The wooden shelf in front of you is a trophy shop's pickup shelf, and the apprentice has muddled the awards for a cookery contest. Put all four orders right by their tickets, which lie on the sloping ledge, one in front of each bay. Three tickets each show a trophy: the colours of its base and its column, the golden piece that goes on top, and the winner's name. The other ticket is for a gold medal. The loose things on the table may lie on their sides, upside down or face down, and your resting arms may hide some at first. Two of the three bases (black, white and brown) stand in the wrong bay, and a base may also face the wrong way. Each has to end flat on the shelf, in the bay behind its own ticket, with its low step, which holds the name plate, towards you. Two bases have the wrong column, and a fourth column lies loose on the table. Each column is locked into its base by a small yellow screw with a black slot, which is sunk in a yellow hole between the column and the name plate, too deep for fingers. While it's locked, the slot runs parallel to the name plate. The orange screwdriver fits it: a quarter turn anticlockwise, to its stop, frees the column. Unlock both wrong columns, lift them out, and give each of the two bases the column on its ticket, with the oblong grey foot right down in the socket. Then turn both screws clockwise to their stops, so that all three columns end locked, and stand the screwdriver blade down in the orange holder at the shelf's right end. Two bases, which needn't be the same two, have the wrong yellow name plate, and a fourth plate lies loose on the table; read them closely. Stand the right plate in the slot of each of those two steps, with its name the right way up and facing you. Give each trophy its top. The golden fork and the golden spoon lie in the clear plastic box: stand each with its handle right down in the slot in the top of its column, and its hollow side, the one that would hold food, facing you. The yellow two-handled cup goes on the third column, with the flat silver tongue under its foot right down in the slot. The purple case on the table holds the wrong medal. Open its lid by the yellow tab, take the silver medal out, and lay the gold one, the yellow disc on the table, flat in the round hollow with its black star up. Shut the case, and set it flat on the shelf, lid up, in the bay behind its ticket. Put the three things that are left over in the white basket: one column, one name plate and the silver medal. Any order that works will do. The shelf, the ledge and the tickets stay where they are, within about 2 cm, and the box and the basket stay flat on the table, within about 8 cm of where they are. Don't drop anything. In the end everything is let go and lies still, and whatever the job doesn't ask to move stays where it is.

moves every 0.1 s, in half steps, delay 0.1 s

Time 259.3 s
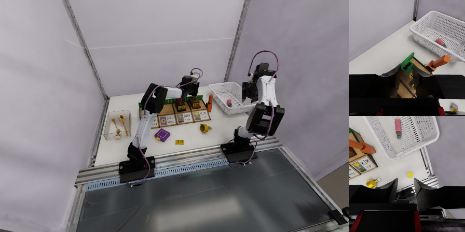C541 R617627435516581557598495478050 L544642489556527578582499442032

R505504487493516511500 L501488506
R501504488493512509500 L500492504
R497506486495508507500 L500496500
R492508485495504507500
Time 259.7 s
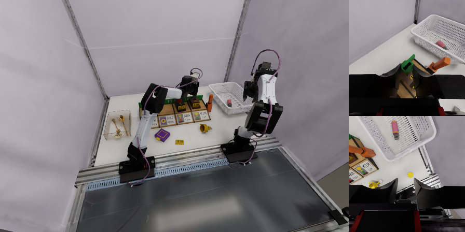C541 R619627435518581556596498472050 L544641490555524580582500443032

R492506485494504505500
R492508485494502505500
R492508485494502505500
R493506487494502505500
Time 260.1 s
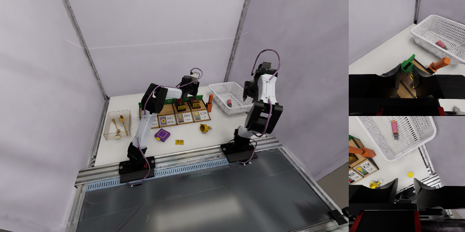C541 R619627435518582555596499471050 L544641490555524580582500443032

R495506488
R495502492
R498500496
hold
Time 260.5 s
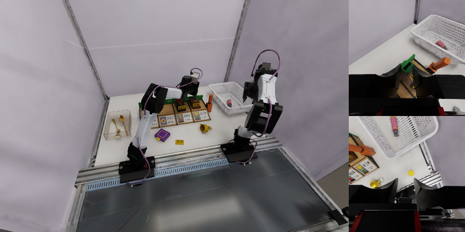C541 R618628433517583553596500470050 L544641490555524580582500443032

hold
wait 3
L502504498
L499508494500498498490
L496510496
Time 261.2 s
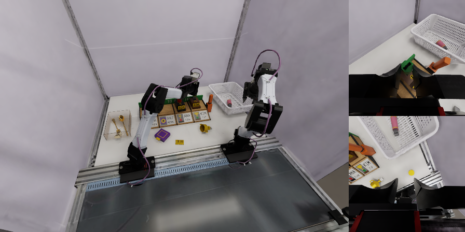C541 R618628433516583553596500471050 L544641490555525580582500443032

L492516499
L490520501
L494522501
L498526500
L500532502
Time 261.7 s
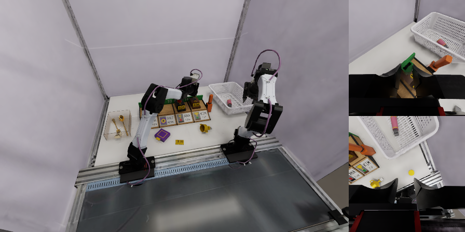C541 R618628433516583553596500471050 L544643489555525580582500443032

L500540502
L500548502
L498540500
L498532500
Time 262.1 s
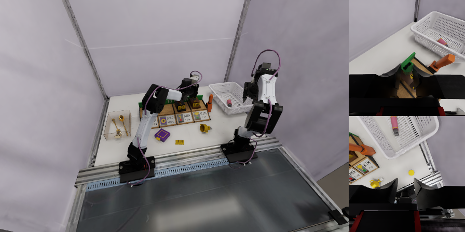C541 R618628433516583553596500471050 L544647489555525580582500443032

L496520500
L498512500
L498512500
L496514498
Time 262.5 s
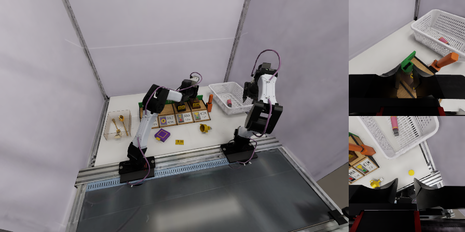C541 R618628433516583553596500471050 L544648490555525580582500443032

L496512498
L498510500
L498506500
L498506500
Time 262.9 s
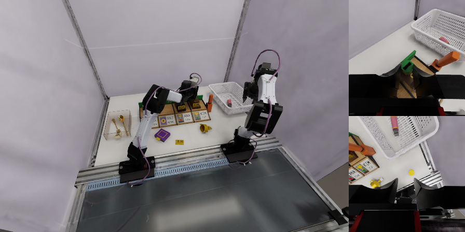C541 R618628433516583553596500471050 L544649489555524580582500443032

hold
hold
hold
L498500500498498500519
L498502500498498500519
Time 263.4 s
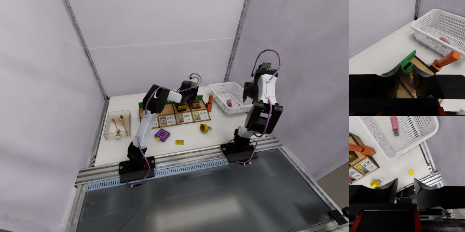C541 R618628433516583553596500471050 L544649489555524580582499443032

L498500500498498500518
hold
hold
hold
